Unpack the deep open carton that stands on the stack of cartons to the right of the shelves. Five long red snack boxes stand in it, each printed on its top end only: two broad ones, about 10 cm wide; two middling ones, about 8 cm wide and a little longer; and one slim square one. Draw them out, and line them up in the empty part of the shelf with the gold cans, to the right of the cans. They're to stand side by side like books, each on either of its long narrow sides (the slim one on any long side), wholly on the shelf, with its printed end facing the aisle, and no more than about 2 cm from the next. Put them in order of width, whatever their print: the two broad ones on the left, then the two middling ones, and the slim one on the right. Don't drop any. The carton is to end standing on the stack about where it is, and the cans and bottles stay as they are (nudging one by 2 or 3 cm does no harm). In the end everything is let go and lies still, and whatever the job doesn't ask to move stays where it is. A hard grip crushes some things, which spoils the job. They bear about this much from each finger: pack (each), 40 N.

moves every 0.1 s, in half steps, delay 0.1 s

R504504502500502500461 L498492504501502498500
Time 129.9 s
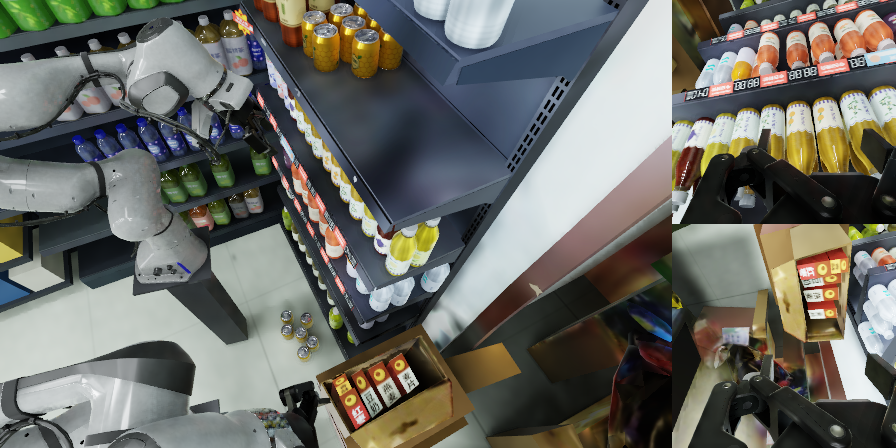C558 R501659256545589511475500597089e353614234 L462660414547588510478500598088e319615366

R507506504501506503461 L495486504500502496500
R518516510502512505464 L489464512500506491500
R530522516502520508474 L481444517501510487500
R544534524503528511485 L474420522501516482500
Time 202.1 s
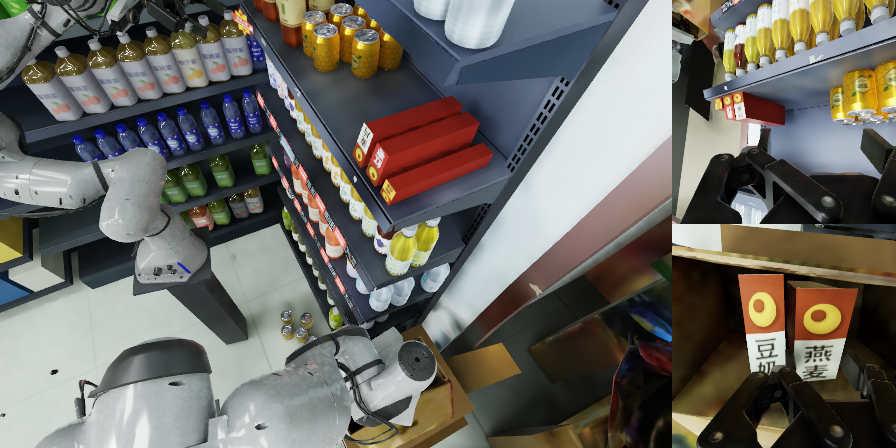C558 R536747281499600497586502551051e458602251 L441596433584552483519500598088e306632389

R495482504502500505500
R495484504501500507500
R495486504501500507500
R498486504
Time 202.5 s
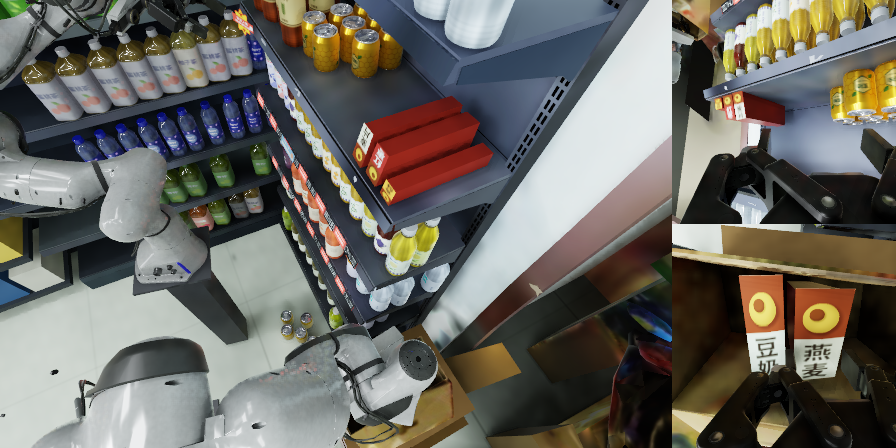C558 R535746281498600497586503550051e458601251 L441596433584552483519500598088e306632389

R501490503
R501496498
R501500498
hold
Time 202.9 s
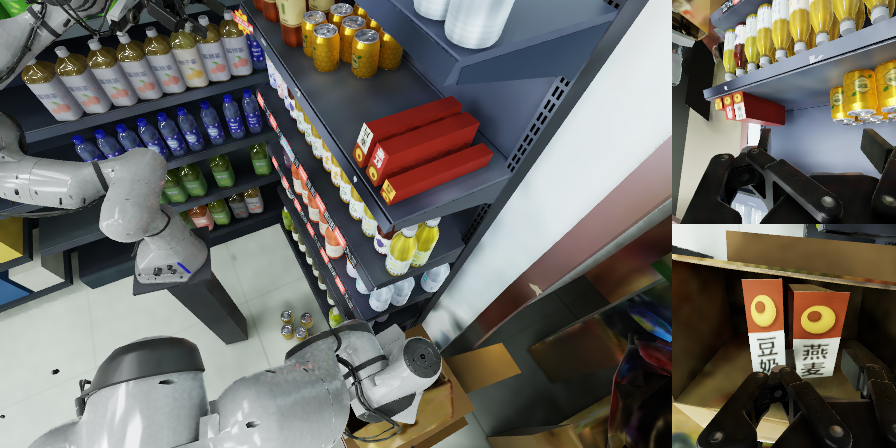C558 R535745282496600497586505551051e457601251 L441596433584552483519500598088e306632389

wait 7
R502508501
R502514501
R502514501
R502512501
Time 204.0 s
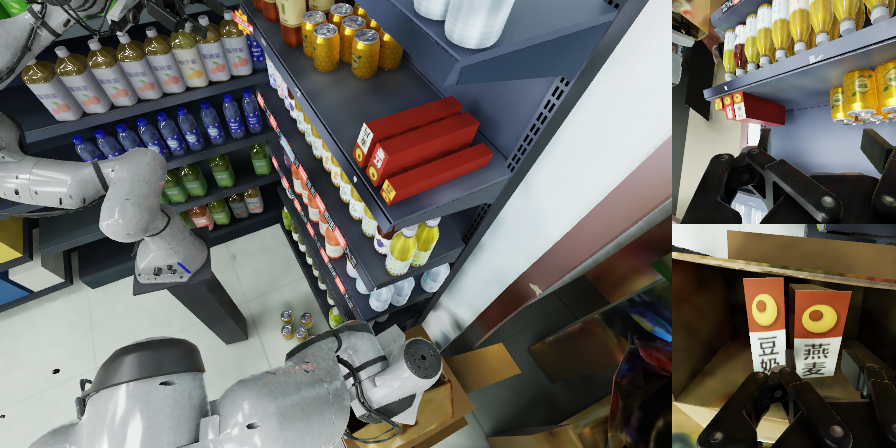C558 R535745281496600497586505551051e457601251 L441596433584552483519500598088e306632389

R504508500
R506506501
R506506501
R506506501
R506506501
R506504501
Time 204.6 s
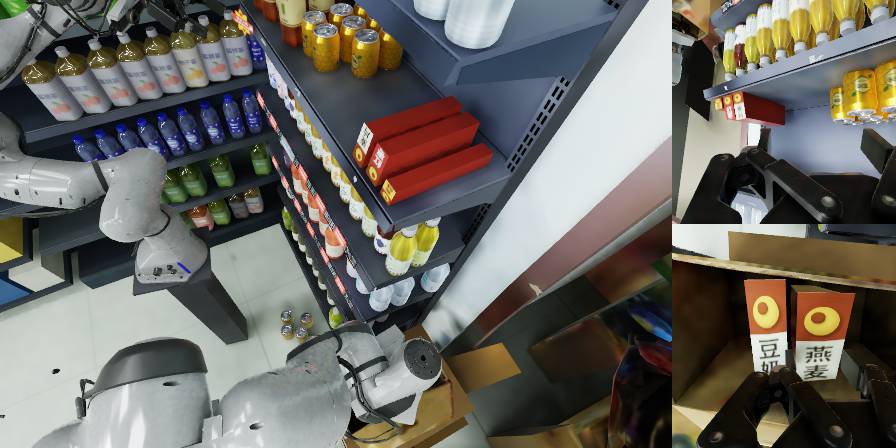C558 R535746282495600497586505551051e458601251 L441596433584552483519500598088e306632389

R506504501
R505502498
R504502500
R503500499
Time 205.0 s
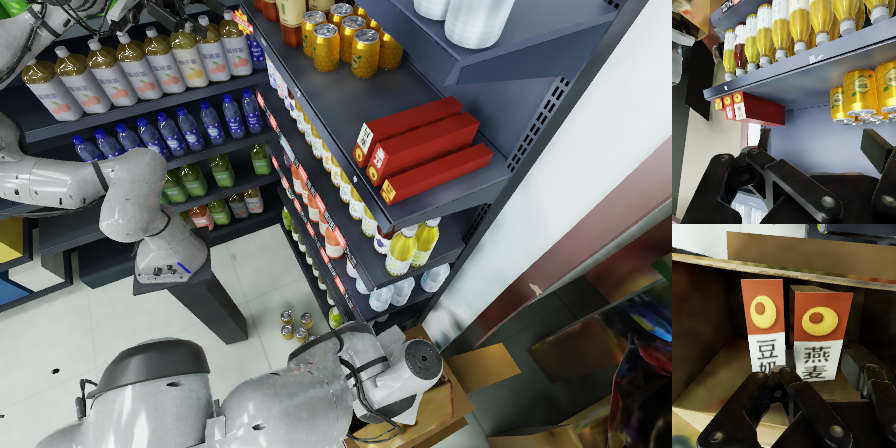C558 R535746282495600498586505551051e458602251 L441596433584552483519500598088e306632389

hold
hold
hold
hold
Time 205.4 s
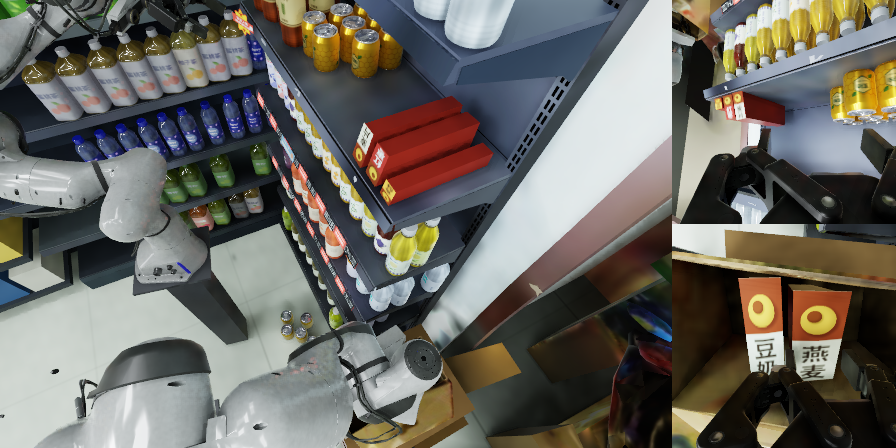C558 R536746282496600497586505551051e458602251 L441596433584552483519500598088e306632389

hold
hold
R500500500
R504500502
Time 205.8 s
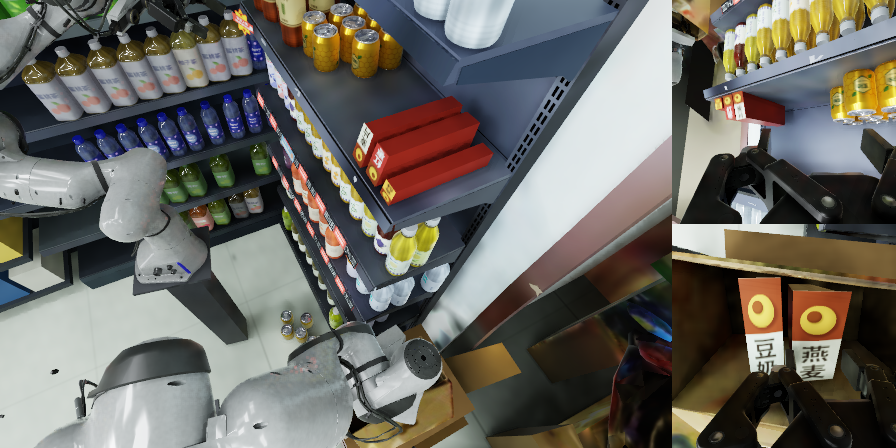C558 R536746282496600497586505551051e458602251 L441596433584552483519500598088e306632389

R504504502
R504508502
R504514502
R502520501
R502518501
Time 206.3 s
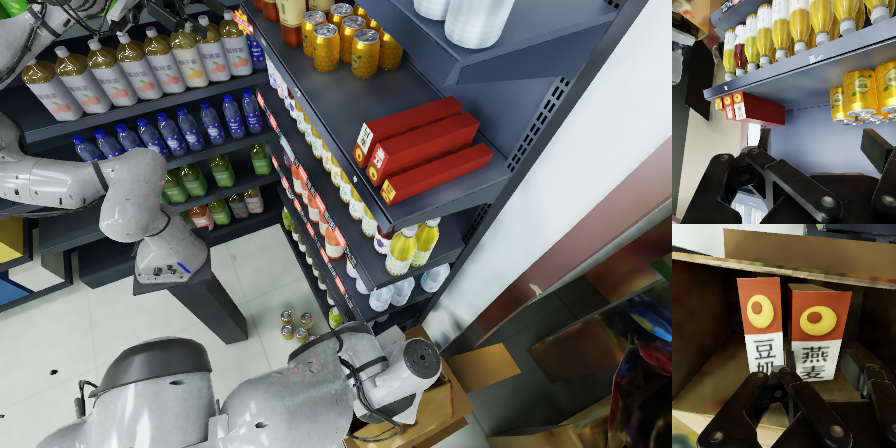C558 R536747282496600497586505551051e459602251 L441596433584552483519500598088e306632389

R502520501
R502520501
R502516501
R502518501
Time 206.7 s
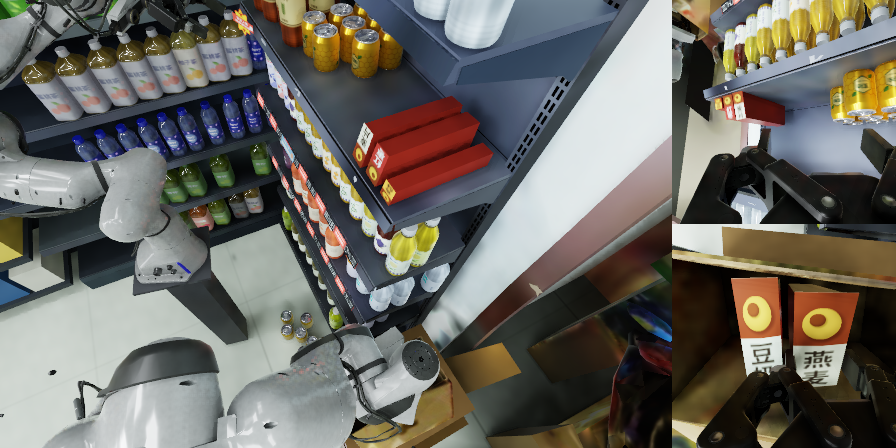C558 R535750281496600497586505551051e460603251 L441596433584552483519500598088e306632389

R502518501
R502516501
R502512501
R502506501
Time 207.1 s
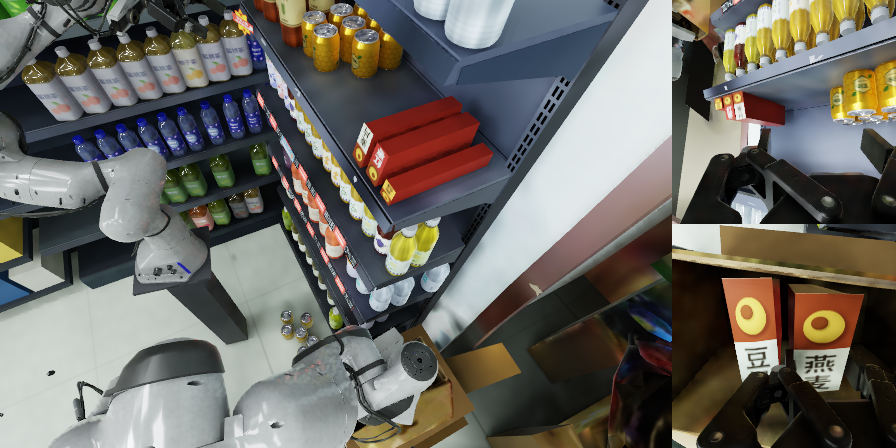C558 R535752281497600497586504551051e461604251 L441596433584552483519500598088e306632389

R502504501
hold
hold
R500502500500500500460
R498500499500500500460
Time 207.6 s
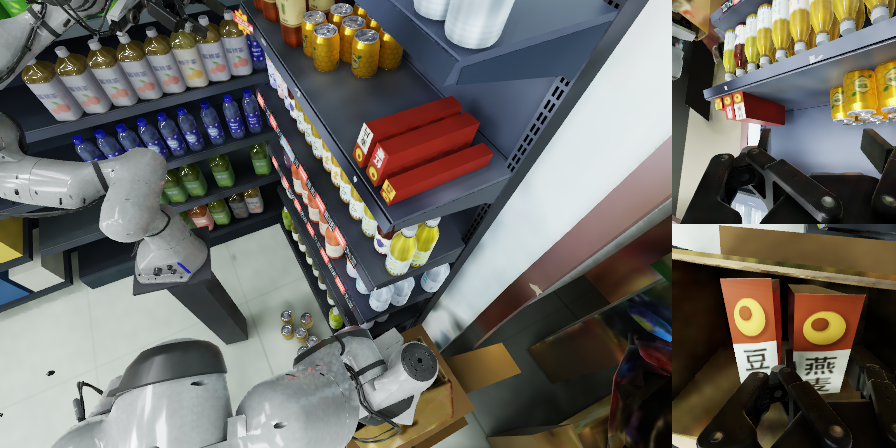C558 R535752282496600497586505551051e462604251 L441596433584552483519500598088e306632389

R496500498500500500460
R495500497500500500461
R493500496500500500465
R493500496500500500465
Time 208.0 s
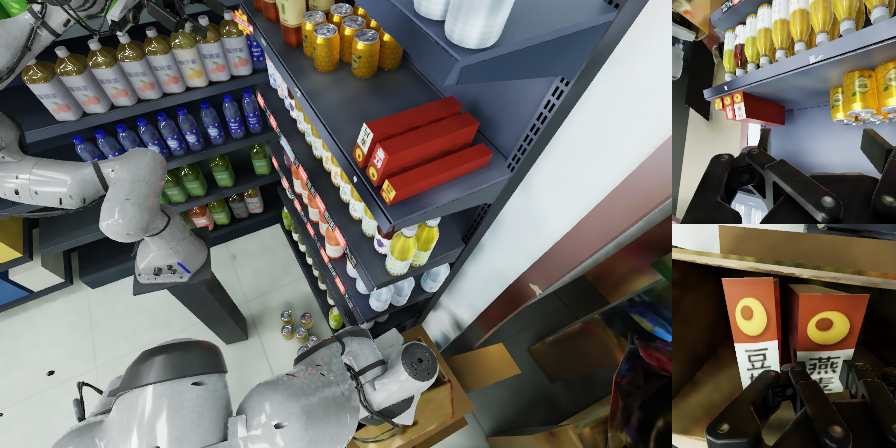C558 R536752282496600497586504551035e462604251 L441596433584552483519500598088e306632389

R493490496500500500465
R495480497
R496450498
R499420497
R499378497
R496344500
R491324500
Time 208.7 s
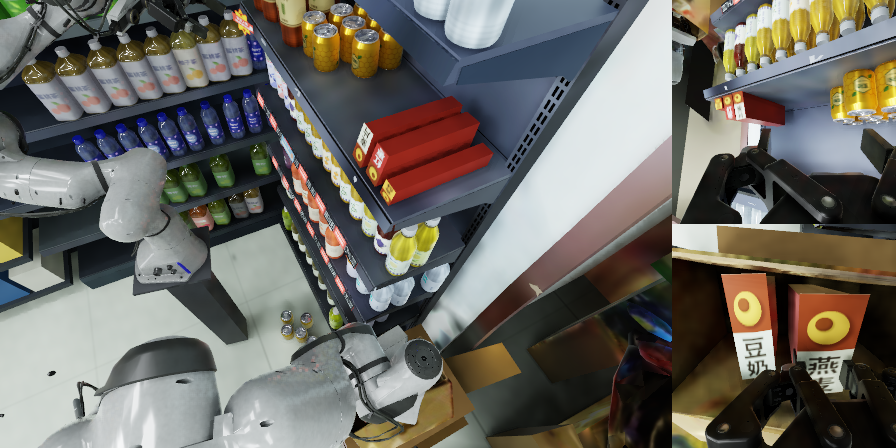C558 R538745282498600497587504550035e458602251 L441596433584552483519500598088e306632389

R485318499
R480320498
R479326497503496504490
R479330500504496505490
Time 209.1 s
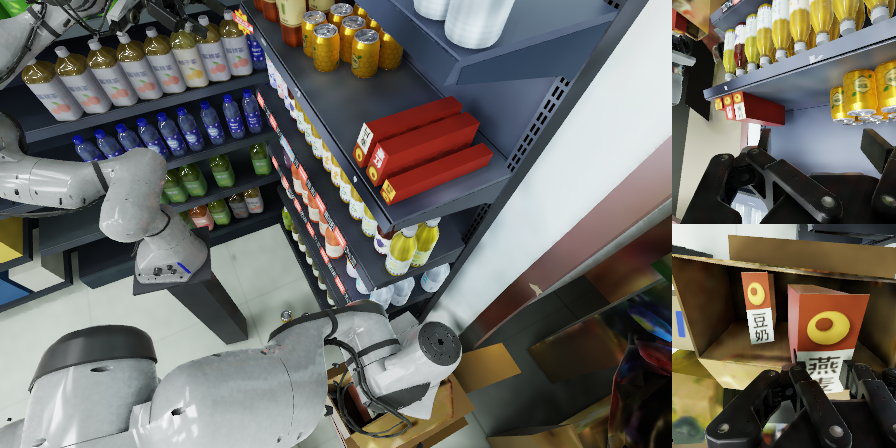C558 R540721282498600496587503549035e444594253 L441596433584552483519500598088e306632389

R479334500504496505490
R479334505504496505490
R477336508503494504490
R467338518502488501490
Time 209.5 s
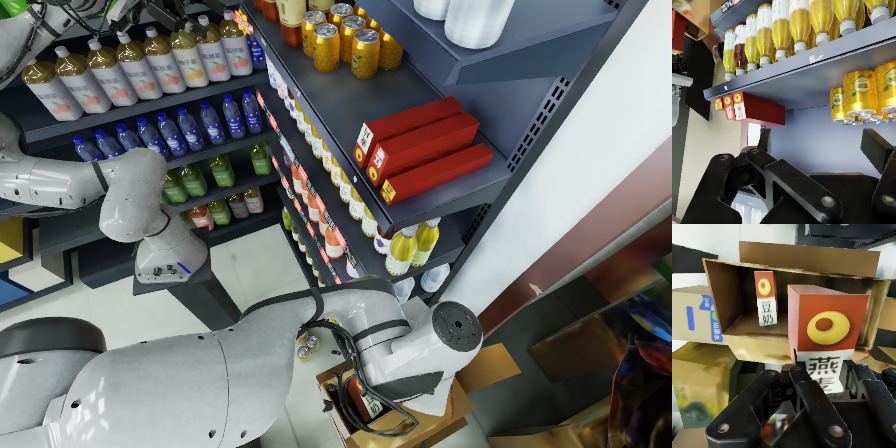C558 R540698282499600496587503549035e433590253 L441596433584552483519500598088e306632389

R457340529502482496490
R434350546502472492490
R414360560501464487490
R394372569498458483490
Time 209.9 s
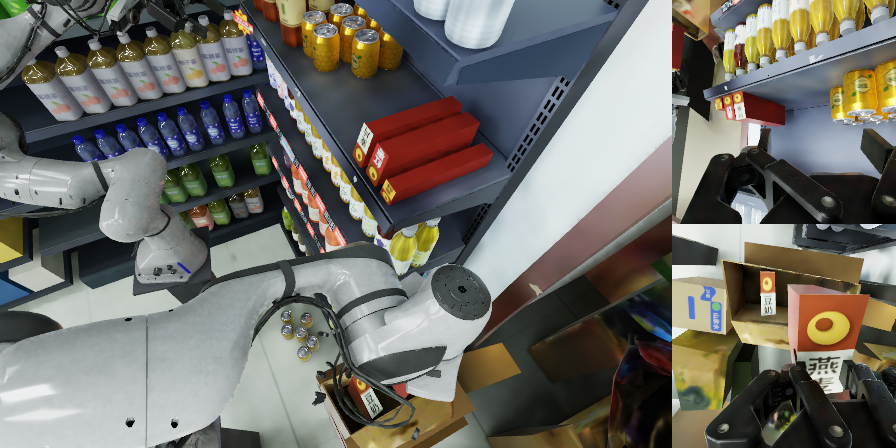C558 R538679285503600495584501554035e424589254 L441596433584552483519500598088e306632389

R382384574495452479490
R372396571495450477490
R370404566493450476490
R371406561493450476490
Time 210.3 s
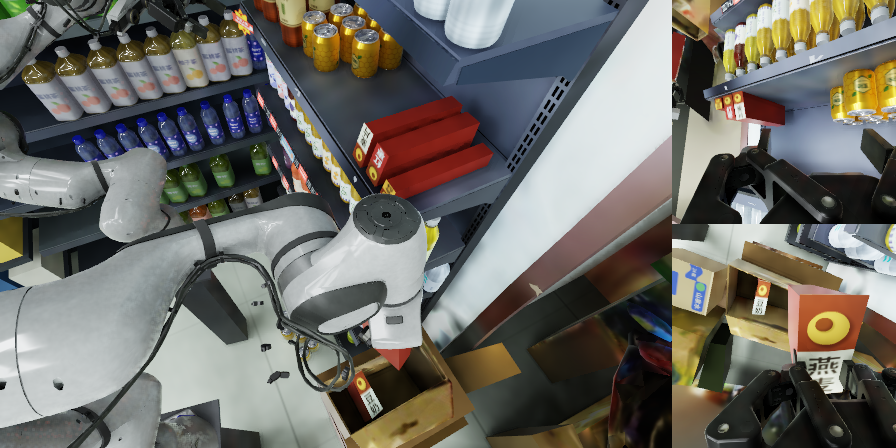C558 R526658299517598495568492573035e404588255 L441596433584552483519500598088e306632389

R374408559494450474490
R377410558494450474490
R379412559492450473490
R382412561491450475490
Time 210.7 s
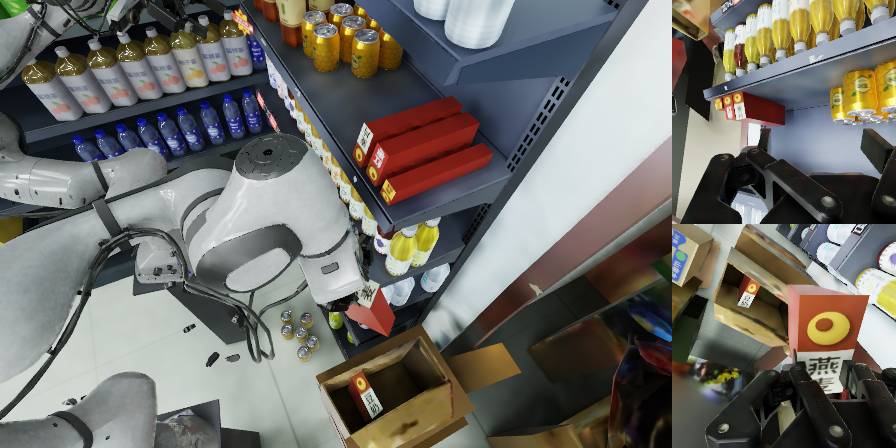C558 R510643310533594498546486588035e386592251 L441596433584552483519500598088e306632389

R384414562491450475490
R390414563491450475490
R395414566491450475490
R403410572490452476490
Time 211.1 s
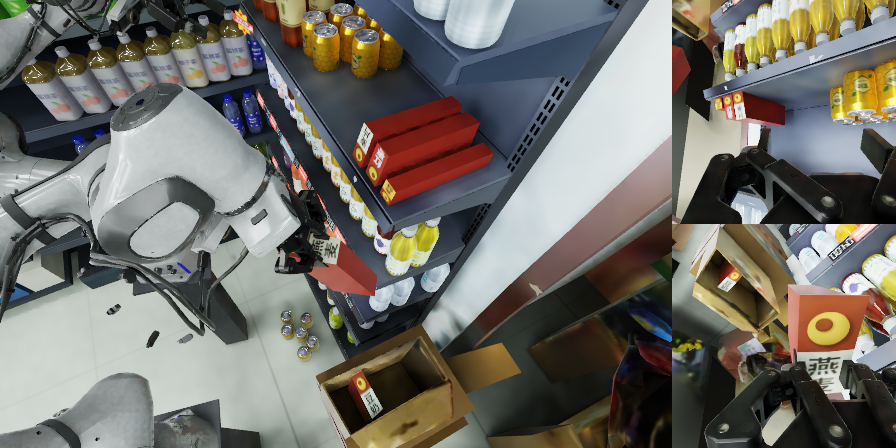C558 R495629322547588504522484596035e374597246 L441596433584552483519500598088e306632389

R413404580491452475490
R424400588490454476490
R434398596488454475490
R444398602488456475490
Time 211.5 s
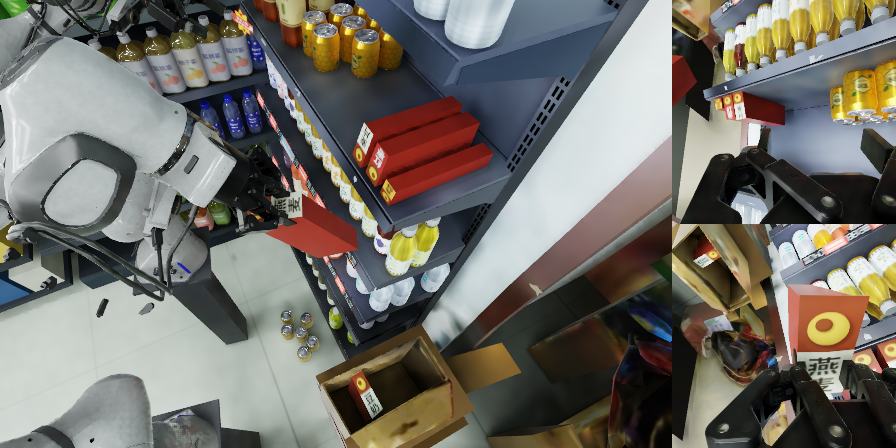C558 R482614334556582513497486599035e369600242 L441596433584552483519500598088e306632389

R453396607488458475490
R467396614489460478490
R477394622489462478490
R487398623490464481490
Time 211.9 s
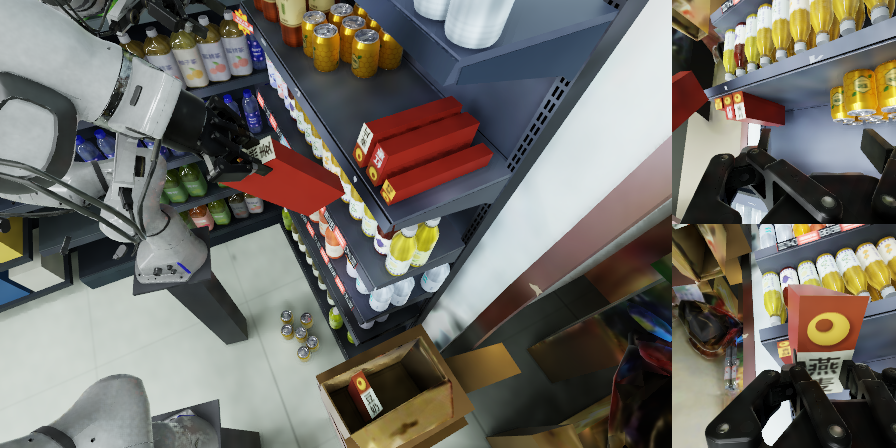C558 R473599348562575522477490597035e370599243 L441596433584552483519500598088e306632389

R496402623491468484490
R507416611493472484490
R515428602494476485490
R528448591495480484490
